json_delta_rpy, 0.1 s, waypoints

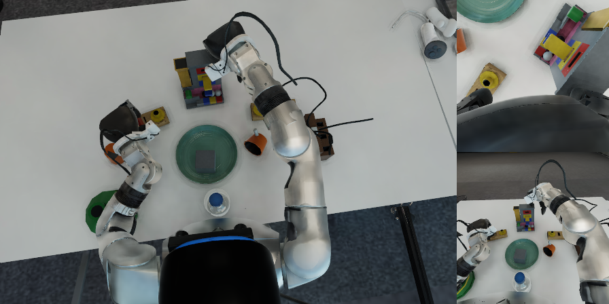R 449 -49 169, -4 0 -100, 80 60 -3, 85, tips -30 34 121, -30 133 122, -53 48 55. L 363 198 80, 43 -27 -86, 89 30 35, 21, tips 24 67 121, 28 104 117, 58 47 55. Camera 61 -17 725, 29 -3 -96, -10 -100 0

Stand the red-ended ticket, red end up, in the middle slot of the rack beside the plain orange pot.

{"right": {"position": {"x": -4.2, "y": -1.0, "z": -11.7}, "rotation": {"roll": -1.0, "pitch": 1.7, "yaw": 0.2}, "grip": 0.94, "thumb": {"thumb_x": 0.2, "thumb_y": 1.1, "thumb_z": 0.2}, "index": {"index_x": 0.2, "index_y": -1.1, "index_z": 0.2}, "middle": {"middle_x": 0.0, "middle_y": 0.0, "middle_z": -0.1}}, "left": {"position": {"x": 8.2, "y": 3.1, "z": -3.9}, "rotation": {"roll": -3.2, "pitch": 8.6, "yaw": 0.2}, "grip": 0.00, "index": {"index_x": 0.1, "index_y": 0.3, "index_z": 0.1}, "middle": {"middle_x": 0.0, "middle_y": 0.0, "middle_z": -0.1}}}
